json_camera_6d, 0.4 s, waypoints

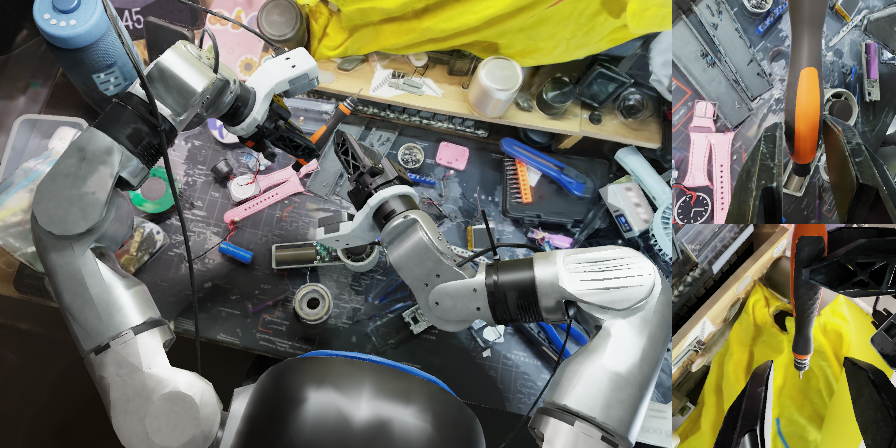R 18 -96 592, -40 -75 53, -60 -23 -77, 37. L -36 -94 627, 64 32 70, 39 65 -65, 19. Camera 737, 0 -26 -96
{"right": {"position": [0.018, -0.096, 0.592], "rotation": [-0.698, 0.624, 0.352, -0.596, -0.232, -0.769], "gripper": 0.037}, "left": {"position": [-0.036, -0.094, 0.627], "rotation": [0.661, -0.693, -0.289, 0.394, 0.647, -0.653], "gripper": 0.019}}

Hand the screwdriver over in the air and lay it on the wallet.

{"right": {"position": [0.021, -0.087, 0.588], "rotation": [-0.690, 0.633, 0.350, -0.600, -0.231, -0.766], "gripper": 0.038}, "left": {"position": [-0.036, -0.094, 0.627], "rotation": [0.661, -0.693, -0.288, 0.393, 0.646, -0.655], "gripper": 0.000}}
